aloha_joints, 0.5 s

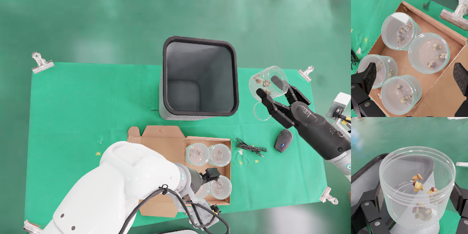R joints 73 -31 -45 80 -36 -24 28, 629 -174 343, 78 59 -20, 53 -80 -29, 80. L joints -115 70 82 -57 67 81 27, 351 -30 165, -22 -53 -82, -48 79 -38, 97. Camera 459 197 850, 16 -22 -96, -6 -98 21
[-2.016, 1.220, 1.434, -1.003, 1.177, 1.417, 0.477, 1.00, 1.269, -0.548, -0.784, 1.395, -0.633, -0.427, 0.481, 0.82]

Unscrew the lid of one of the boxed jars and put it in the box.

[-2.056, 1.314, 1.511, -1.185, 1.318, 1.344, 0.376, 1.00, 1.453, -0.655, -0.930, 1.388, -0.680, -0.414, 0.629, 0.64]
